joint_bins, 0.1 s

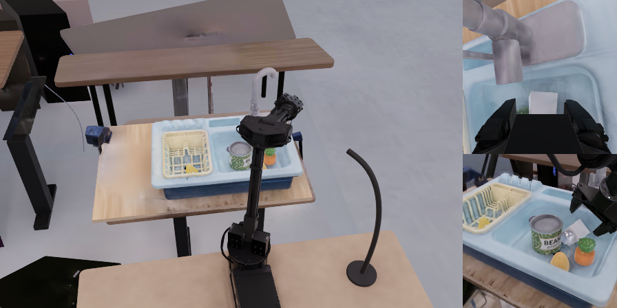R joints -30 10 10 37 65 -31, 346 -103 72, 35 39 -85, -16 -87 -47, 51. Camera -665 147 927, 74 -12 -67, -15 -99 0

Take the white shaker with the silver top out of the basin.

129 129 131 129 124 127 255
